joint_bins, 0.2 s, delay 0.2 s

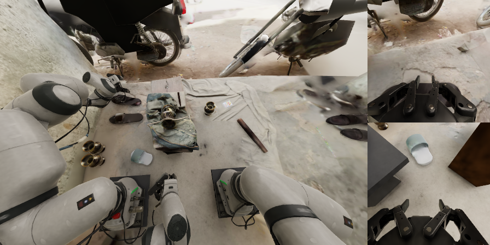R joints -29 -52 147 -136 122 178 -35, 30 100 87, 33 23 -91, 64 -77 4, 89. L joints 28 69 -19 -76 -14 163 53, 786 455 84, 44 -22 -87, -31 -95 8, 40. Camera 97 5 864, 40 -7 -91, -7 -100 5

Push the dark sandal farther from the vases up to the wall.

128 128 128 128 128 128 128 254 122 146 130 155 130 120 125 115
